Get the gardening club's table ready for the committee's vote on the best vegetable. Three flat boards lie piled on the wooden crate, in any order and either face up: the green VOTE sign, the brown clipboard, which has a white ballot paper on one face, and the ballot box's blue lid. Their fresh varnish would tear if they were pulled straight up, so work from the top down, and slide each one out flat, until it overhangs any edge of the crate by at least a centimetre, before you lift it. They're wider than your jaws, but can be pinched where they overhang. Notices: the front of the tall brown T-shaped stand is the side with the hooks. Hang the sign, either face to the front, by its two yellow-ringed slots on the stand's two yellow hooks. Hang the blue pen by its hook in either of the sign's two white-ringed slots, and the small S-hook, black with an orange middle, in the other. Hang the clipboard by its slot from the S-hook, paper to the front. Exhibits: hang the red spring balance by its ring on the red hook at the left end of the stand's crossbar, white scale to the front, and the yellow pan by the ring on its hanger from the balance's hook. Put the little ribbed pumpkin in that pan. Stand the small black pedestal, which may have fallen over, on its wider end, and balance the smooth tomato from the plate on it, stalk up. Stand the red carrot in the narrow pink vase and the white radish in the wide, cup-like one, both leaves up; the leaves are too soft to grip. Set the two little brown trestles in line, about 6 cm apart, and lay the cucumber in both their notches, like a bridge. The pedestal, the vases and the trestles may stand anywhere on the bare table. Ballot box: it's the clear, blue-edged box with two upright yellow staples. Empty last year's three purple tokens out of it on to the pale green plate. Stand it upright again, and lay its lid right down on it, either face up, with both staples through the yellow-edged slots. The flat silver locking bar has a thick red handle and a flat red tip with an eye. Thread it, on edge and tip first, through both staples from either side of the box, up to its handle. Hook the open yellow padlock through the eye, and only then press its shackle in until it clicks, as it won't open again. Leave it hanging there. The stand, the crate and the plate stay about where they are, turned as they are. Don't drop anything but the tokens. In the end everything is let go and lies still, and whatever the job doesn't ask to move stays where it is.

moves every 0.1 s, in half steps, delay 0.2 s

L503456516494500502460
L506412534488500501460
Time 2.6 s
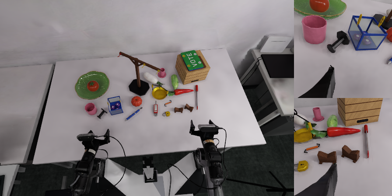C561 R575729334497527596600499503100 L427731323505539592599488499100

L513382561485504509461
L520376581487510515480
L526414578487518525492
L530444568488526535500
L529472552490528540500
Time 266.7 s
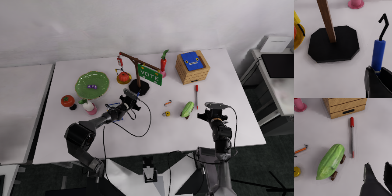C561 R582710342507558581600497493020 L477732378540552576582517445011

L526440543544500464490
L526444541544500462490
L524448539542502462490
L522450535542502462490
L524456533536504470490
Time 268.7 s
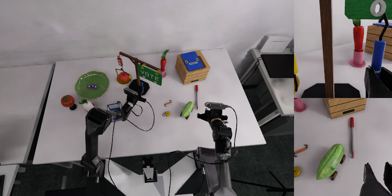C561 R582710342507558581600497493020 L487727395548498587587506452011

L504486500
L502488500
L500492500
hold
hold
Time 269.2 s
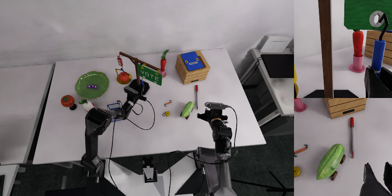C561 R582710342507558581600497493020 L488725396549495587587506451010

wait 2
L502502504
L504502506
L506502508
L507506510
L505510510
L505512510
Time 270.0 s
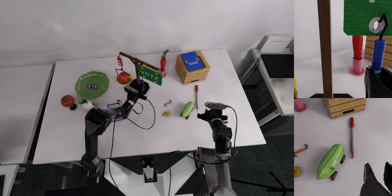C561 R582710342507558581600497493020 L488723397549494587587506451010

L506516508
L506516508
L506516508
L506516508
L506516508
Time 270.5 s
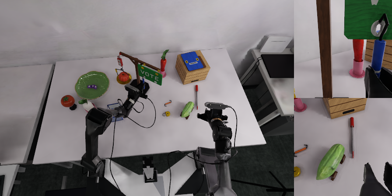C561 R582710342507558581600497493020 L489723399549494587587506451010

L506516508
L506516508
L506514508
L504514504
L504516502
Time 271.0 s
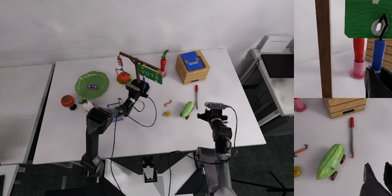C561 R582710342507558581600497493020 L490723401549494587587506452010

L502516500
L502516500
L502514500
L502512500
L502506500
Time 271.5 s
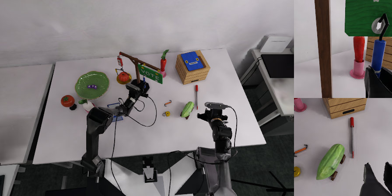C561 R582710342507558581600497493020 L490723401549494587587506451010

hold
hold
hold
hold
L502500498
L504500500
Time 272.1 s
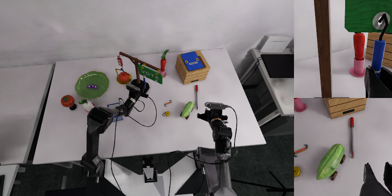C561 R582710342507558581600497493020 L490724401549495587587506451010

hold
hold
hold
hold
hold
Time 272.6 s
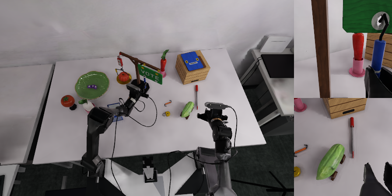C561 R582710342507558581600497493020 L491725401549495587587506451010

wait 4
L496500502
L494500502
L494500502
L494500502
L494500504
L496500504
L498500504
L500502502
L500504502
L500504502
L498506500
L498506500
L498504500
hold
hold
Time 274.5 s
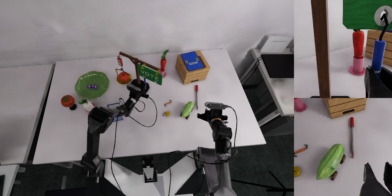C561 R582710342507558581600497493020 L491726401549496587587506451010

hold
hold
hold
hold
hold
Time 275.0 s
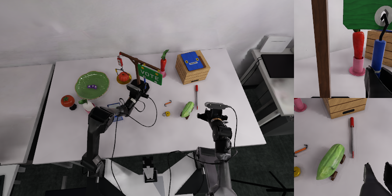C561 R582710342507558581600497493020 L491726401549495587587506451010

hold
L500502498500500500514
L498502500500500500514
L500502500500500500511
L500504498
L500504498
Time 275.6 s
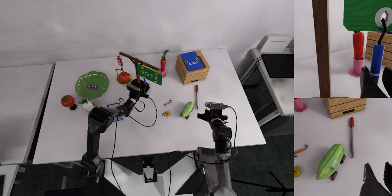C561 R582710342507558581600497493020 L491726401549494587587506451022

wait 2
L491502485498500502500
L483500473496500504500
L485496477
L485486477
L487486479500500500500
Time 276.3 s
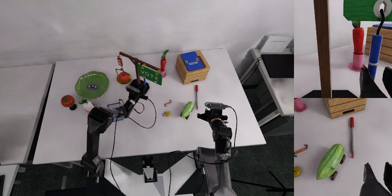C561 R582710342507558581600497493020 L490728399549498587587506451023

L485488477
L487486481
L489486483500500500500
L489486485
L489488485
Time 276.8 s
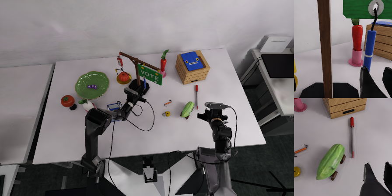C561 R582710342507558581600497493020 L487728394549500587587506451023

L489490485500500502500
L493488490
L496486494
L498488498
L498490500
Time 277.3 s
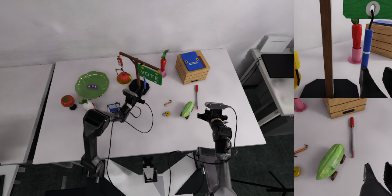C561 R582710342507558581600497493020 L485727392549501587587506451023

L498492500
L498492500
L498494500
hold
hold
